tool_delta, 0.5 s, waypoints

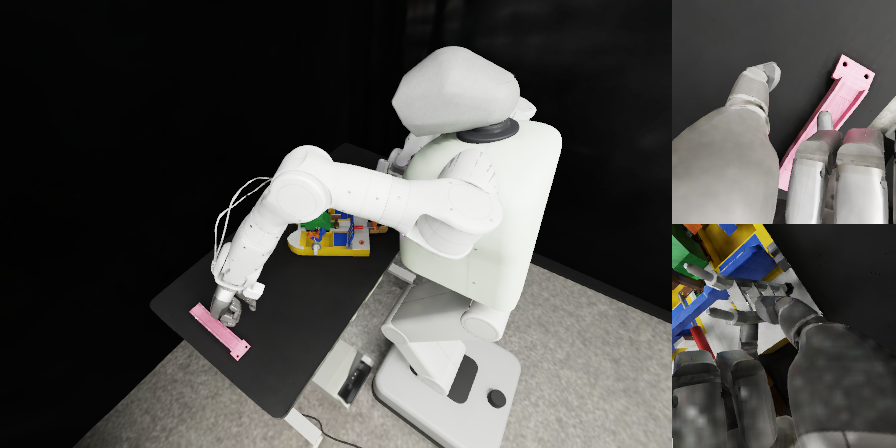R 117 831 879, -86 48 14, 2 -24 97, 6, tips -39 -88 191, -40 -102 193, -24 -79 96, -4 -83 91, 16 -88 80. L -271 836 396, 37 92 -15, -78 22 -58, 56, tips -50 63 200, -50 130 200, -25 76 100, -5 79 94, 14 83 85. Camera 935, 0 74 67, 100 0 0

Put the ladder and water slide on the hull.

R500500500500500500494t500500500i500500500r500500500l500500500 L484572507491512490502t500500500i500500500r500500500
